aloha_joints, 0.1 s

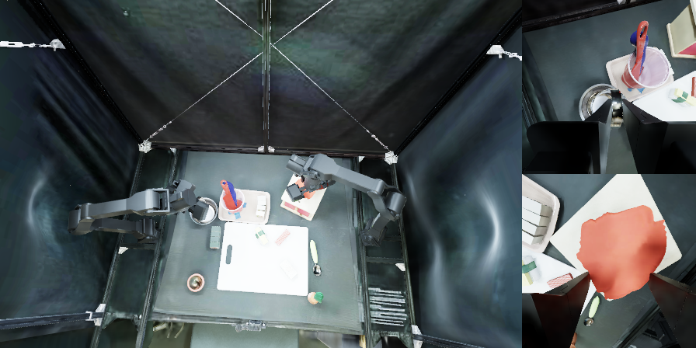R joints -35 98 85 -77 0 34, 153 -196 163, 0 0 -100, 44 -90 0, 64. L joints 15 60 59 -62 -19 -49, 100 241 192, 40 -36 -85, -46 -88 15, 9. Camera -242 -27 1243, 40 2 -92, 2 -100 -1
[0.268, 1.043, 1.023, -1.082, -0.325, -0.855, 0.10, -0.610, 1.711, 1.489, -1.350, -0.001, 0.597, 0.75]

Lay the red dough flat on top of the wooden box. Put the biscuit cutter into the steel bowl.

[0.270, 1.033, 0.965, -1.033, -0.326, -0.857, 0.04, -0.608, 1.710, 1.467, -1.330, -0.001, 0.599, 0.69]
